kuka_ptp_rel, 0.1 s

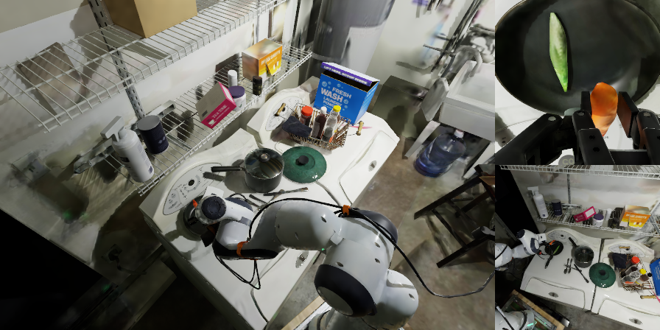R joints 15 4 1 -132 -29 161 44, 597 167 112, 47 -2 -88, 4 100 0, 25. Camera 92 306 1056, 51 -36 -78, -58 -81 0

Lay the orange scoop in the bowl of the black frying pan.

PTP_REL {A1 0.27, A2 1.09, A3 -0.49, A4 0.08, A5 -2.07, A6 0.95, A7 1.74}
GRIP(0.0)
